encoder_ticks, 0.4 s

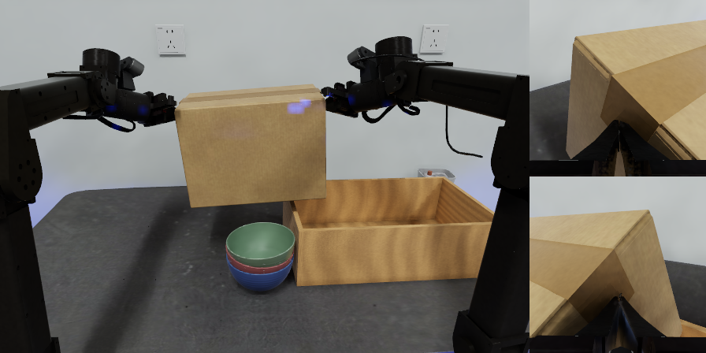R joints 9 89 90 -20 -28 7, 459 -157 363, 74 60 -31, 51 -80 -31, 0. L joints -3 96 97 -23 42 1, 474 158 345, 63 -71 -31, -66 -70 28, 0. Camera -326 29 521, 92 -7 -38, -7 -100 0
2146,3064,3071,1816,1724,2132,0,2016,3140,3146,1784,2529,2054,0

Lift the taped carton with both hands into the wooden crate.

2025,3046,3060,1754,1587,2072,0,1897,3174,3172,1865,2444,2015,0
